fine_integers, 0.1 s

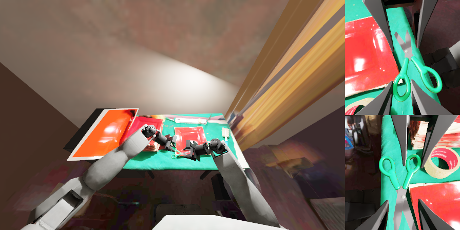R 411 -18 118, 9 76 -65, 99 -12 -1, 43. L 437 54 125, -20 -68 -71, -96 28 0, 26. Base. Camera 159 59 742, 69 0 -72, 0 -100 -1
41061,-1773,11800,-18228,-16133,-8370,4289,43717,5419,12522,14706,-19528,6093,2628,0,0,0

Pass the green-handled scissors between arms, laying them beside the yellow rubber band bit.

41072,-1791,11800,-18242,-16117,-8385,3212,43702,5410,12510,14707,-19524,6094,0,0,0,-2
